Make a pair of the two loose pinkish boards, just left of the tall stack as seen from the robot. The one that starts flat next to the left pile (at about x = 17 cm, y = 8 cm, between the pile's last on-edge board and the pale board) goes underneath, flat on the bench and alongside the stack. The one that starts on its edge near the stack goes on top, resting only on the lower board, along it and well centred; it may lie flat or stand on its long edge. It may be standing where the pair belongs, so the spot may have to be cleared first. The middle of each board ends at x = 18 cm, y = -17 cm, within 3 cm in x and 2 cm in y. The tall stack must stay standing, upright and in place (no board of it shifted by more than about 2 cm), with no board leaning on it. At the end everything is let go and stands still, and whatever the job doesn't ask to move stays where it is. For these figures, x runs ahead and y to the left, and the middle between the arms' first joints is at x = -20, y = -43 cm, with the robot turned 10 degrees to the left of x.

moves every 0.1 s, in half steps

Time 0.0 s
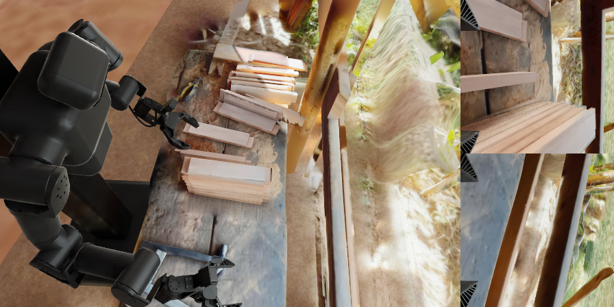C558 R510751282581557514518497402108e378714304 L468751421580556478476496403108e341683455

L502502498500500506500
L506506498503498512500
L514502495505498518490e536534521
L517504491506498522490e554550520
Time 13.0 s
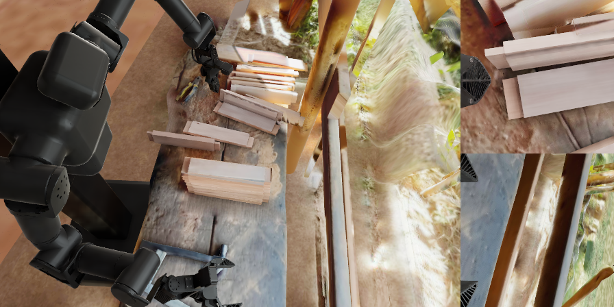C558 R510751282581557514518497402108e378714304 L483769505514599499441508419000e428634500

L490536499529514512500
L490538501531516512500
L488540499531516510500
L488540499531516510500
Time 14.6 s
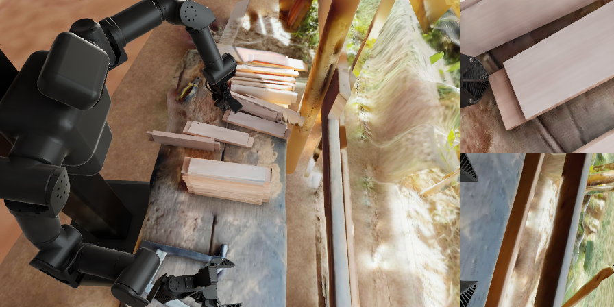C558 R510751282581557514518497402108e378714304 L493786491508596527427524436000e457646479

L515492455496496500514
L513484465492490499506
L513464483490480497508
L511450489486472495500
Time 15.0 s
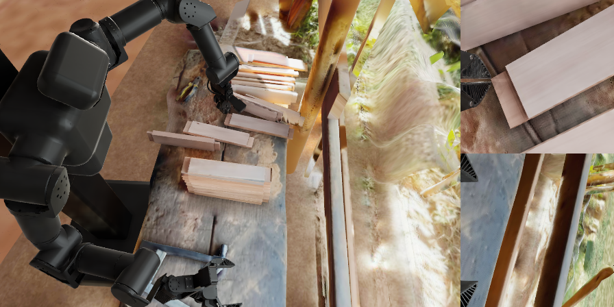C558 R510751282581557514518497402108e378714304 L495781486507597522434521428007e457644479

L512444493485468493512
L512444493483468491511
L531450482481470489521
L548456472479472488517
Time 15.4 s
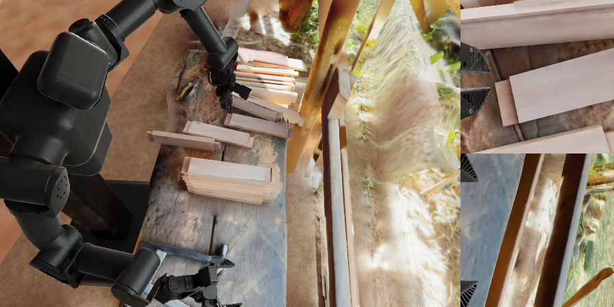C558 R510751282581557514518497402108e378714304 L498772483508599512452514413023e451639486

L564466465481478485529
L568476467483482483522
L558484470485488485515
L550488474487488487523
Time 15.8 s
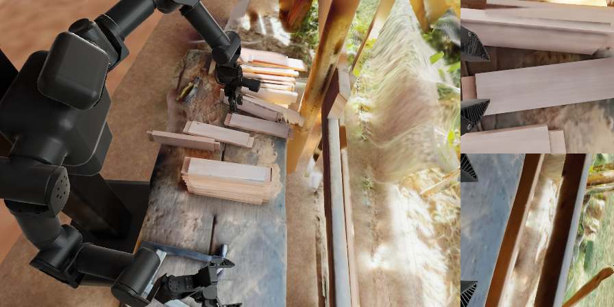C558 R510751282581557514518497402108e378714304 L510767476518598501464508407050e450638487

L548488474487488489519
L544488477489490489514
L537490481491492491506
L519496489496496496500
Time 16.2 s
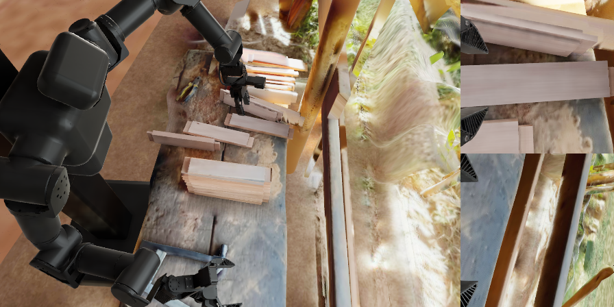C558 R510751282581557514518497402108e378714304 L518765472524597496470503405066e450639486

L516496493496496496513
L517496489496496496512
L519496491496496494509
L517496491
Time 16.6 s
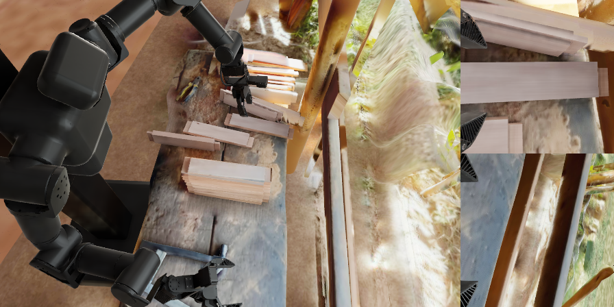C558 R510751282581557514518497402108e378714304 L521764470527596494472502404077e450640486

L513496491498498496500
L515496491496496496500
L513496491496496496500
L510498495
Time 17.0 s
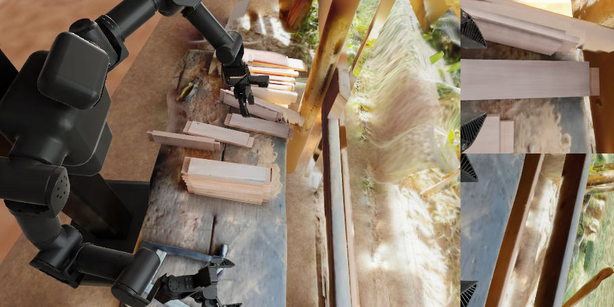C558 R510751282581557514518497402108e378714304 L524764469529595492474500403077e451640486

L506498498
hold
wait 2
L522510494
L539522491
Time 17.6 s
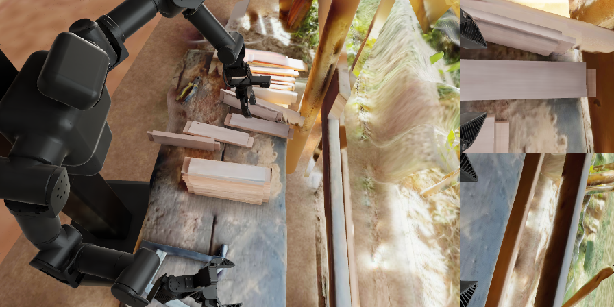C558 R510751282581557514518497402108e378714304 L527765468530595492474500403077e453642483

L545542489
L544556493
L528550496
L512556499
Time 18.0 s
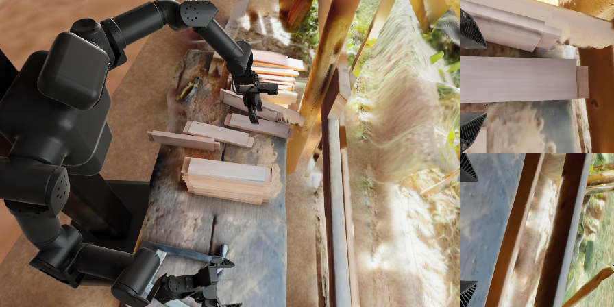C558 R510751282581557514518497402108e378714304 L534774466530595492474500403077e460650474

L502566504
L494564502
L494550502
L498536500
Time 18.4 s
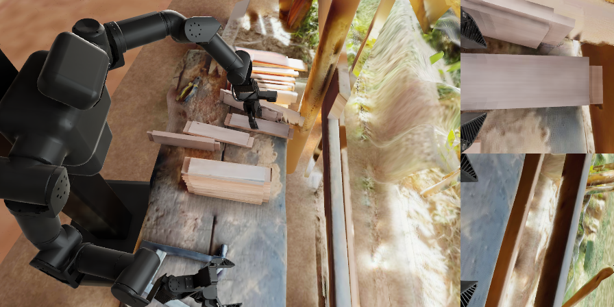C558 R510751282581557514518497402108e378714304 L534784467530595492474500403077e461658469

L498534500
L500520500500500500460
L500508500500500500460
L502500500500500500460
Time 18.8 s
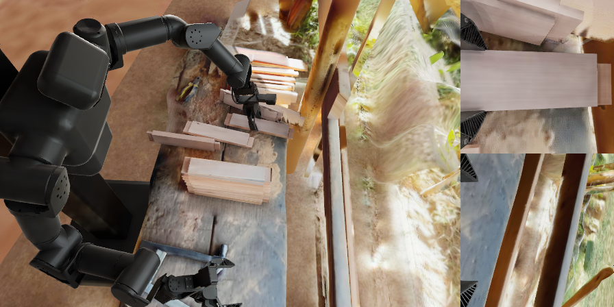C558 R510751282581557514518497402108e378714304 L534788467530595492474500403070e462661467

L502498500500500500460
L502498500500500500460
hold
L500484500
L500468498
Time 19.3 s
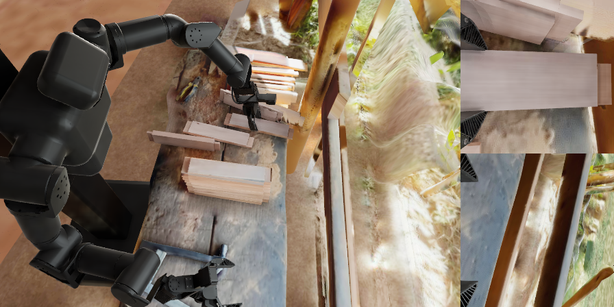C558 R510751282581557514518497402108e378714304 L534786466529595492474500403070e461660468

L498446494
L495434488
L497454490
L504480494
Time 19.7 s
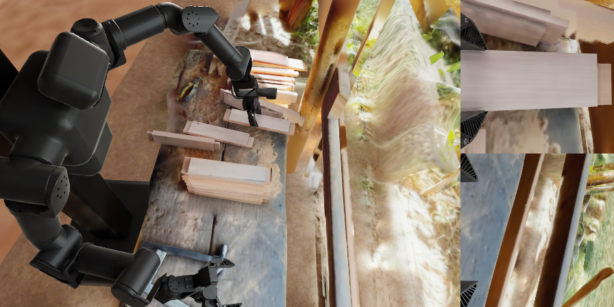C558 R510751282581557514518497402108e378714304 L533777465530595492474500403070e460651474

hold
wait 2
L491488489
L482476475500498500490
L472456452
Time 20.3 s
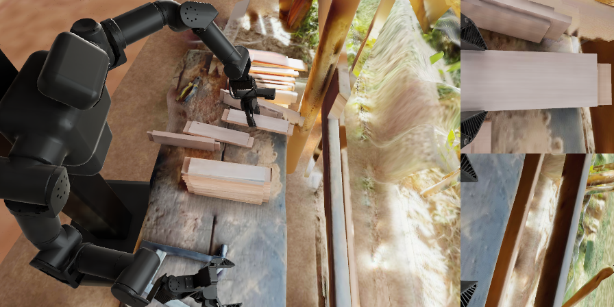C558 R510751282581557514518497402108e378714304 L530775462529595494475501403070e459649476

L467444436498496498490
L466448428
L467460430496496498490
L467468434
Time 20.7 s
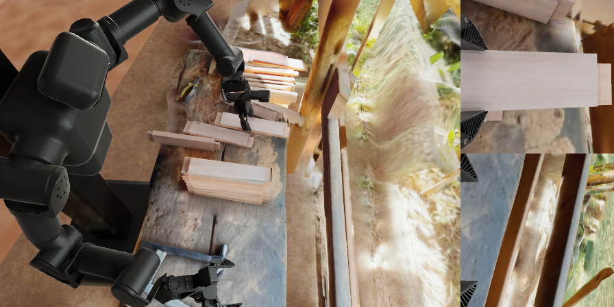C558 R510751282581557514518497402108e378714304 L522766451530595494478501402070e455643481

L467478434498498500490
L465486432498496500490
L463490433
L461494431498498498490
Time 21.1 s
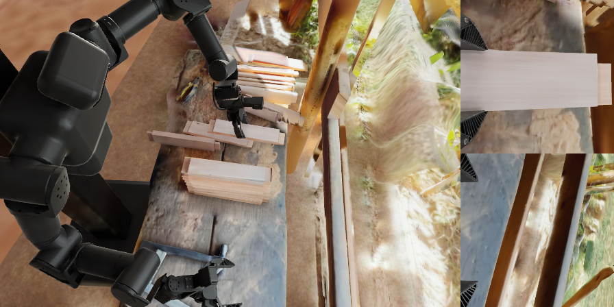C558 R510751282581557514518497402108e378714304 L515764439530595495481501402070e454642482

L461498431498496500490
L459500431
L461500433498498500490
L459502431
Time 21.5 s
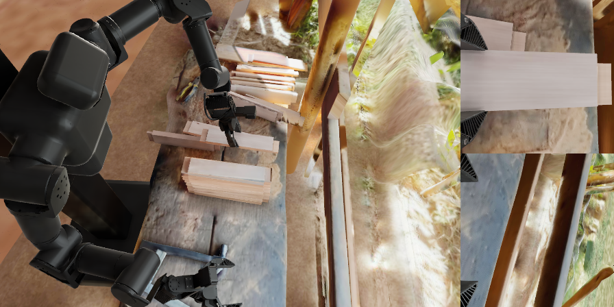C558 R510751282581557514518497402108e378714304 L508764427530595496484501401070e455644480

L457502431498498500490
L461522441
L468544448498498500490
L471550458
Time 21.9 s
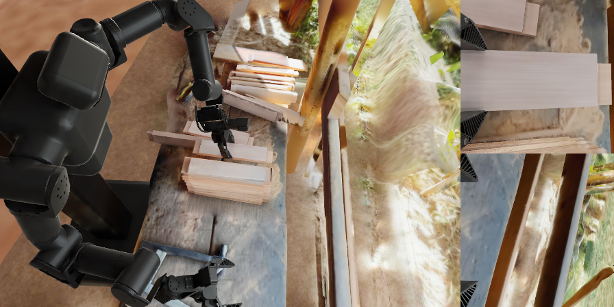C558 R510751282581557514518497402108e378714304 L500769416531595496485501401070e459649476

L484554475
L497554492
L502550500
L498538500
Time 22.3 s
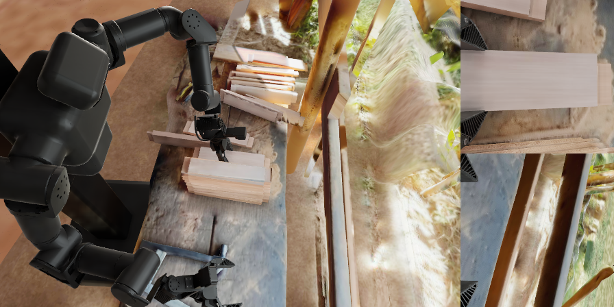C558 R510751282581557514518497402108e378714304 L499779414530595496485500401070e461655472

L498530498
L500526500
L500522500
L502518500
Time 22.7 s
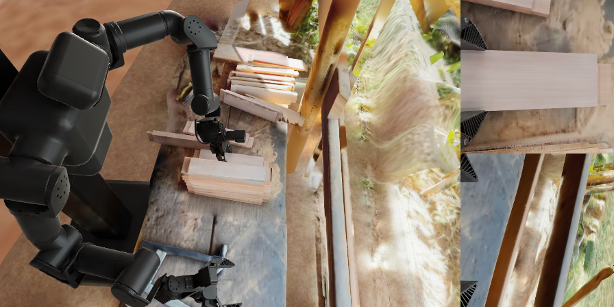C558 R510751282581557514518497402108e378714304 L499784414530595496485500401070e461658470

L502512498
L502512498
L502514498
L502516500
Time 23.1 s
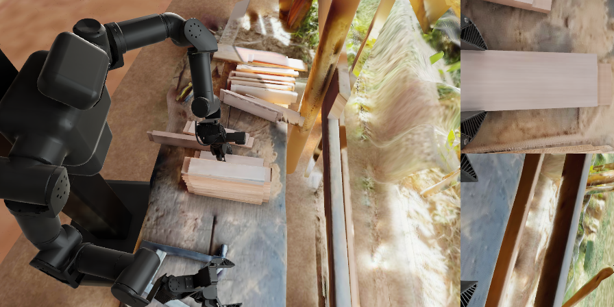C558 R510751282581557514518497402108e378714304 L499786414530595496485500401070e461660469

L500512500
L500506500500498500514
L502500498498500500512
L502500498498500500511
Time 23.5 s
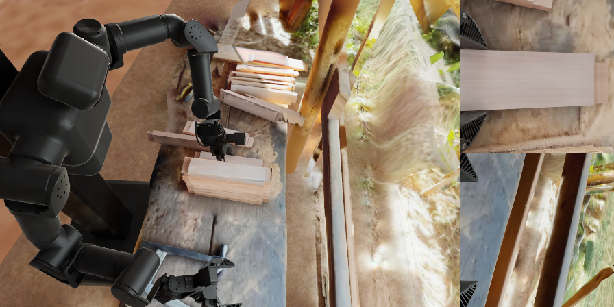C558 R510751282581557514518497402108e378714304 L499787413530595495485500401078e461660468

L500500500500500500505
hold
hold
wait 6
L500478500
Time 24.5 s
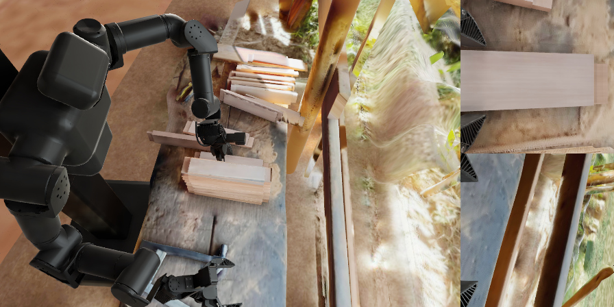C558 R510751282581557514518497402108e378714304 L499787414530595496485500401081e461659469

L498456500
L498422502500500502500
L496400500500500504500
L479394510500500504500
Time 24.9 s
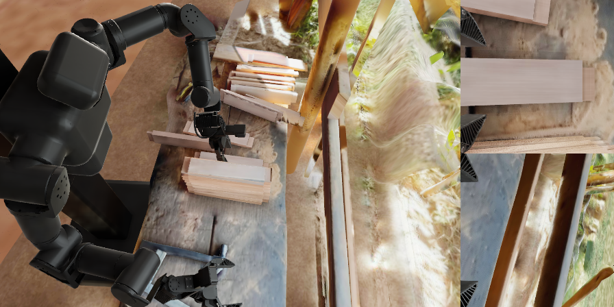C558 R510751282581557514518497402108e378714304 L497772415528596496485500401081e459651475

L455400519500500504500
L436440529500500506492
L434474531498500504492
L428492536500502504494
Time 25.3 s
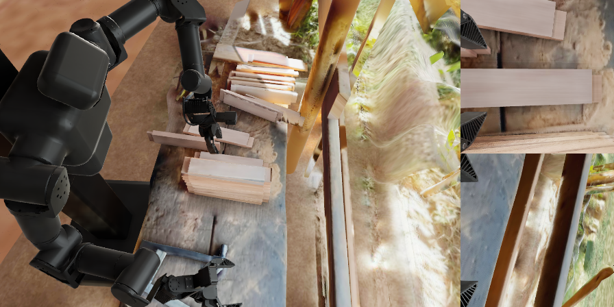C558 R510751282581557514518497402108e378714304 L486761420526597496485500401075e451645485

L452496524
L452498522500500504494
L444498528500500504494
L426500536500500506495
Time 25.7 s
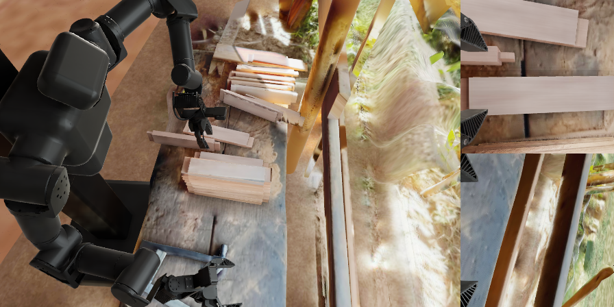C558 R510751282581557514518497402108e378714304 L475760425524597496485500401070e443645492

L452498522
L450498522500500504495
L442498528502500504495
L426500534
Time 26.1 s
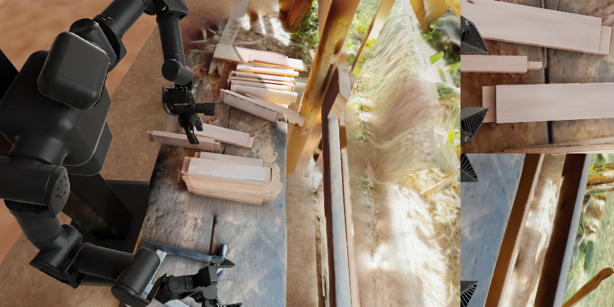C558 R510751282581557514518497402108e378714304 L465760431522598497485500401065e433646498

L451498520
L449498520500500504495
L448498526500502504495
L442500526
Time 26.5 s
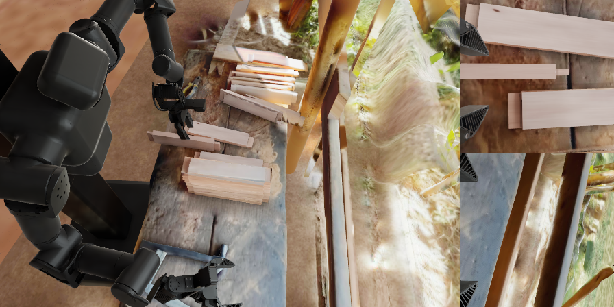C558 R510751282581557514518497402108e378714304 L454760435520598497484500401061e421647503

L455498519
L473498510
L477500510500500504500
L479500510
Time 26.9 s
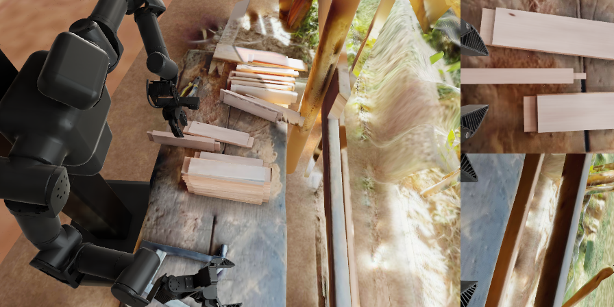C558 R510751282581557514518497402108e378714304 L448760438518598497484500401061e411649505

L479498510
L483498507
L484498507
L486498507
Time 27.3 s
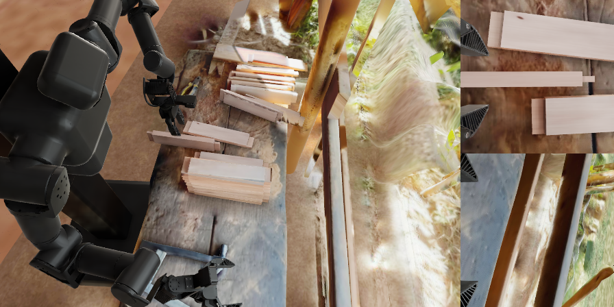C558 R510751282581557514518497402108e378714304 L445759440518598497484500401061e404651505

L484500505
L484500505
L488500503
L496498500
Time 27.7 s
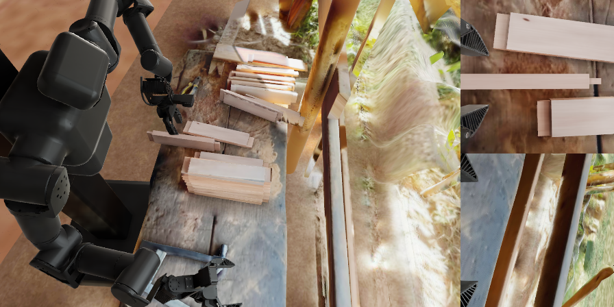C558 R510751282581557514518497402108e378714304 L443760441518598497484500401061e400651505

hold
hold
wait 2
L508512497
L518524497
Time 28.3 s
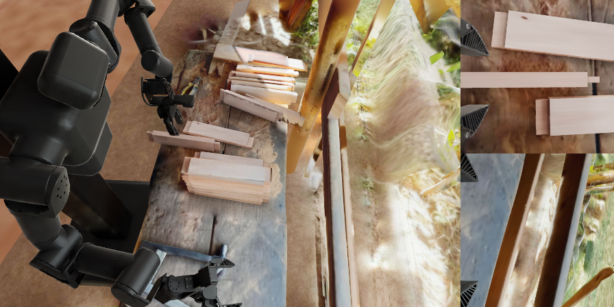C558 R510751282581557514518497402108e378714304 L444761440518598497484500401060e403651505

L524544498500500502493
L522558498500500502493
L510564503502502502487
L496564506502502504491
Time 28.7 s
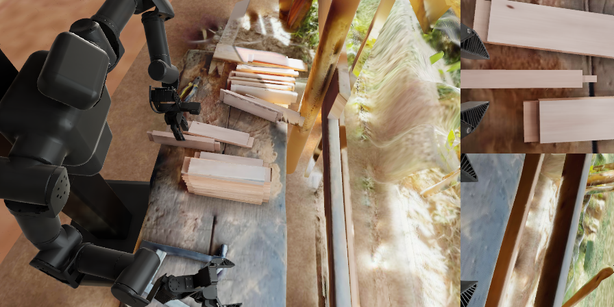C558 R510751282581557514518497402108e378714304 L449771439518598496484499401051e422649502

L492554507502500502490
L494544504502500502494
L496524502502500502460
L500508502502500500460
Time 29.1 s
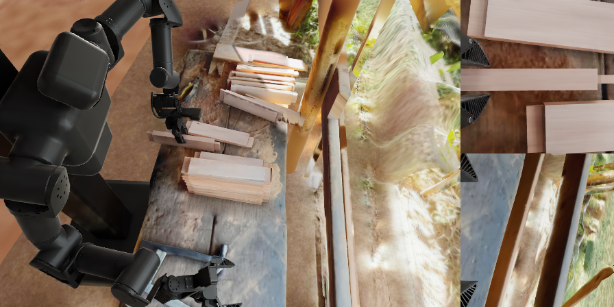C558 R510751282581557514518497402108e378714304 L448778439517599497483500401035e430651499

L500502502500500500466
L502502500500500500477
L502500500500500500477
L502500500500500498477
L502486502
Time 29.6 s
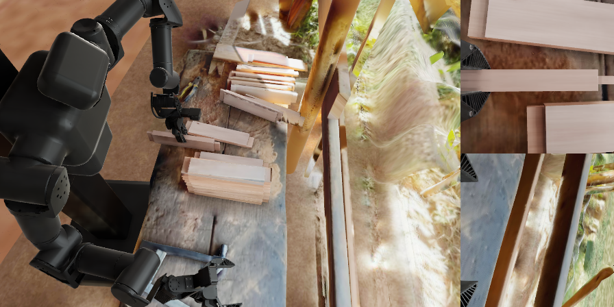C558 R510751282581557514518497402108e378714304 L448777440517599497484500401024e429651499

L502470502
L502450498
L504440496
L506460496
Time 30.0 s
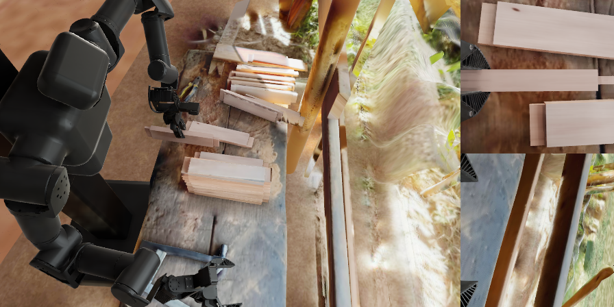C558 R510751282581557514518497402108e378714304 L447769440517599498484500401024e420649503

L508484495
L504498498
hold
hold
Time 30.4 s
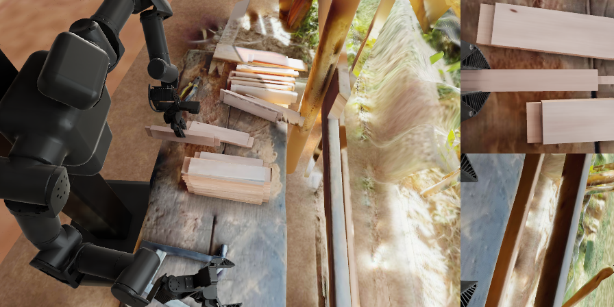C558 R510751282581557514518497402108e378714304 L448768440517598497484500401024e419649503

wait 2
L519500491
L539500481
L564498473
L572498470
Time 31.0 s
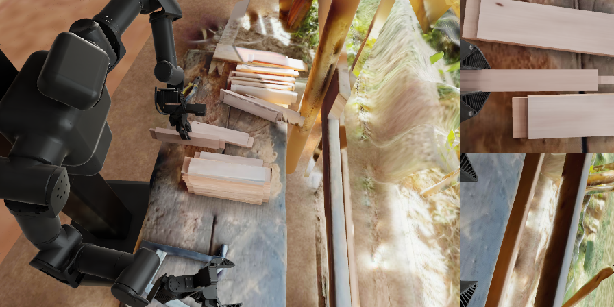C558 R510751282581557514518497402108e378714304 L455768436516599497484500401024e430647499

L570498471
L572498470
L572500468
L578498466500498498490
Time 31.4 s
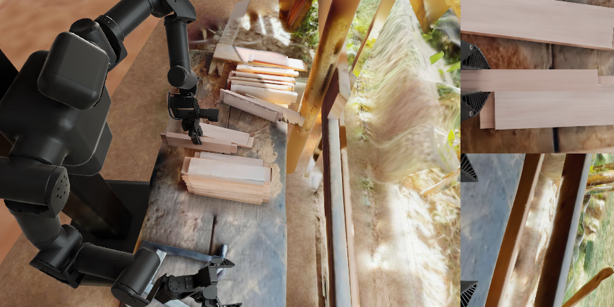C558 R510751282581557514518497402108e378714304 L468768429516599497484500401024e443646492

L552498478
L552498478
L558500476
L578496466
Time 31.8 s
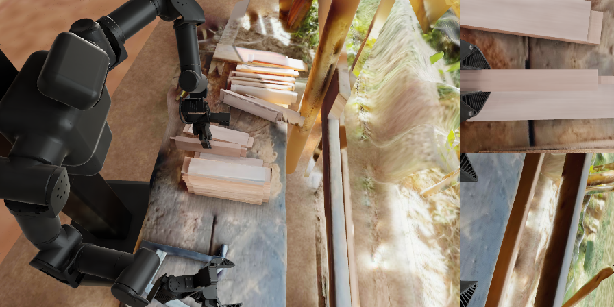C558 R510751282581557514518497402108e378714304 L479768424516599497485500401024e451645485

L554498478
L552498478
L556500476
L572496466
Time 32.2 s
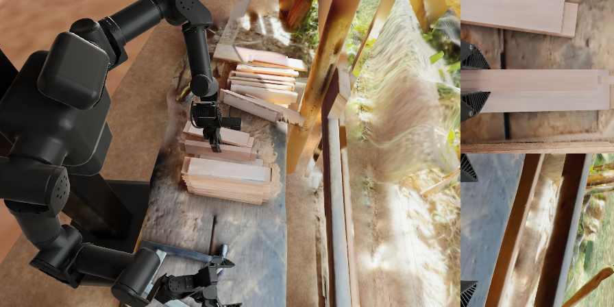C558 R510751282581557514518497402108e378714304 L489768419516599497485500401024e458644478

L554496478
L543502483
L539506485
L539504483
